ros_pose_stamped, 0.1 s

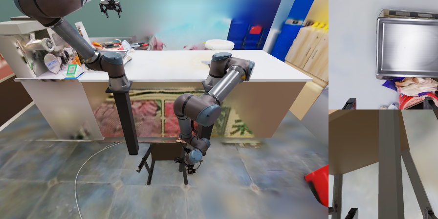R -287 -119 -540, 37 22 -90, -20 -93 -31, 87. L 372 413 411, 44 1 -90, -1 100 0, 88. Camera -962 -5 534, 79 2 -61, 2 -100 -1
right_pose: {position: {x: -0.2867, y: -0.1189, z: -0.5405}, orientation: {x: -0.966, y: 0.130, z: -0.173, w: 0.139}}
right_gripper: {position: 0.0869}
left_pose: {position: {x: 0.3725, y: 0.4126, z: 0.4107}, orientation: {x: -0.005, y: 0.974, z: 0.001, w: 0.227}}
left_gripper: {position: 0.0876}

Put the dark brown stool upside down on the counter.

right_pose: {position: {x: -0.2848, y: -0.1177, z: -0.5452}, orientation: {x: -0.967, y: 0.129, z: -0.173, w: 0.139}}
right_gripper: {position: 0.0876}
